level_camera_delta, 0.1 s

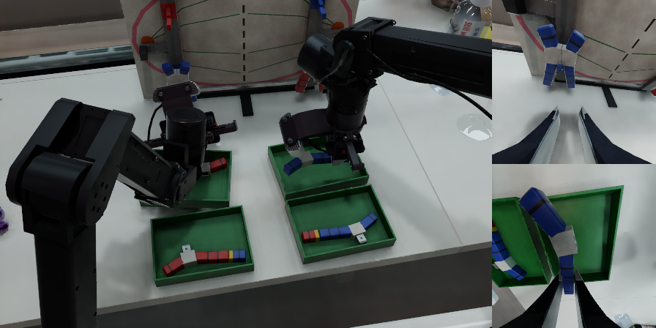R 155 656 521, 0 100 1, -14 -1 99, 16. L -105 669 624, -3 37 93, 98 -17 10, 30. Camera 715, 0 79 61, 100 0 0

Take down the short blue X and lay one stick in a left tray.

R509500500501493489484 L498492508506497496501
